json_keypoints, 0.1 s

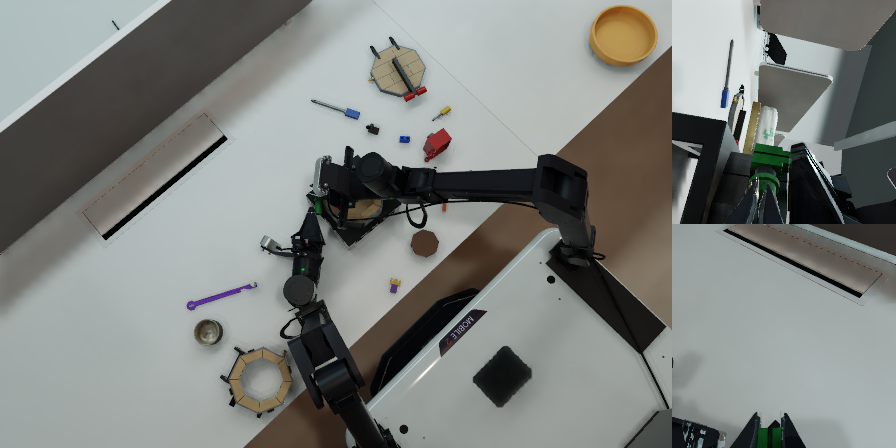R 477 32 118, 66 57 -49, 65 -76 1, 14. L 450 71 92, 68 -73 -1, 13 11 99, 5. Camera 204 200 1200, 17 -13 -98, -69 -73 -2
{"right": {"points": [397.8, -36.1, 177.3, 466.1, 44.8, 118.4, 488.2, 19.3, 118.6]}, "left": {"points": [368.9, 159.4, 92.6, 451.9, 72.6, 104.0, 448.7, 69.9, 79.6]}}

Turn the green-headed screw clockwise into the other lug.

{"right": {"points": [397.8, -36.1, 177.3, 470.6, 39.6, 118.4, 483.7, 24.5, 118.5]}, "left": {"points": [367.0, 155.5, 93.7, 446.6, 65.6, 104.0, 444.1, 63.6, 81.7]}}
